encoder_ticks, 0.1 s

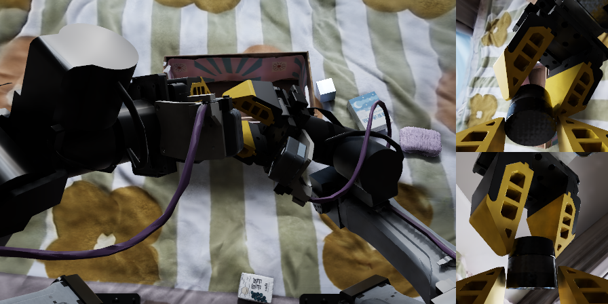R joints 24 74 35 84 -54 -23, 219 -6 428, 6 91 41, 46 -39 80, 35. L joints -44 74 107 -70 9 48, 209 18 444, 47 -65 -59, -84 -11 -54, 35. Camera -8 -4 865, 38 -1 -93, 0 -100 1
2322,2893,2444,3000,1438,1790,35,1551,2890,3261,1256,2145,2598,35

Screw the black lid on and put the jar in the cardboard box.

2323,2890,2452,2977,1408,1859,0,1551,2890,3260,1253,2146,2584,24
